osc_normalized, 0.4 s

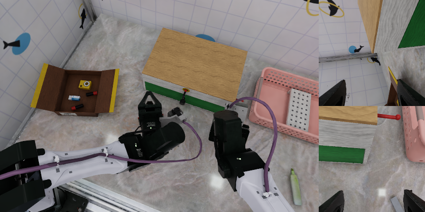R 413 -138 115, 72 -7 -69, 4 -99 14, 57. L 383 126 162, 87 42 -24, -22 -10 -97, 50. Camera 144 0 753, 36 14 -92, 35 -94 0

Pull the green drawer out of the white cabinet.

[-0.018, 0.279, -0.057, 0.049, -0.130, 0.016, -0.09, -0.018, 0.175, 0.008, -0.191, 0.094, 0.083, -0.10]
